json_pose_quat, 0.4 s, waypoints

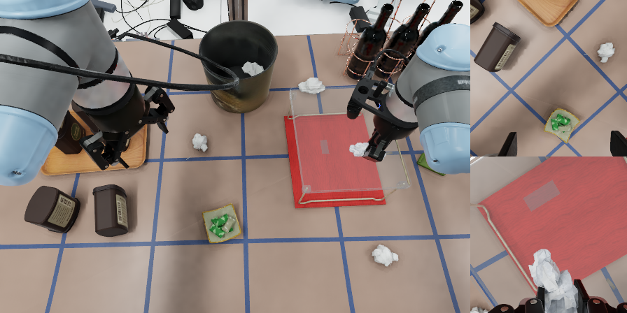R 483 -289 177, 0 0 -100, 86 -50 0, 31. L 424 173 336, 0 0 -100, 72 -70 0, 87. Camera 183 1 804, 42 3 -91, -1 -100 -4
{"right": {"position": [0.483, -0.289, 0.177], "rotation": [0.000, -0.867, -0.499, -0.001], "gripper": 0.031}, "left": {"position": [0.424, 0.173, 0.336], "rotation": [0.002, 0.921, 0.390, -0.001], "gripper": 0.087}}

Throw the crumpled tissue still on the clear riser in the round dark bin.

{"right": {"position": [0.521, -0.272, 0.185], "rotation": [-0.014, -0.862, -0.507, -0.028], "gripper": 0.000}, "left": {"gripper": 0.088}}
